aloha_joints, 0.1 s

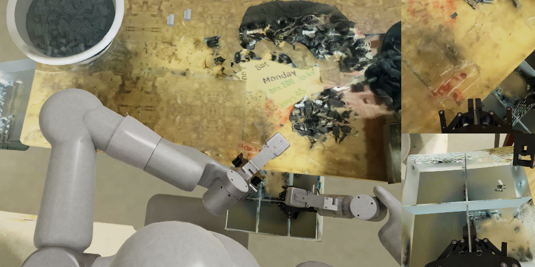R joints 36 99 -81 -120 34 -13 42, 194 -220 -57, 0 72 -69, 100 -1 0, 3. L joints -88 3 102 -115 -139 11 71, 279 -136 11, 37 -33 -87, -65 -76 1, 3. Camera 151 -7 958, 21 2 -98, 11 -99 0
[-1.528, 0.059, 1.776, -2.013, -2.431, 0.186, 1.247, 0.04, 0.633, 1.722, -1.417, -2.097, 0.585, -0.223, 0.727, 0.04]

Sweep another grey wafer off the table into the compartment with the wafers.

[-1.539, 0.062, 1.782, -2.022, -2.445, 0.185, 1.248, 0.04, 0.633, 1.722, -1.417, -2.097, 0.585, -0.223, 0.727, 0.00]
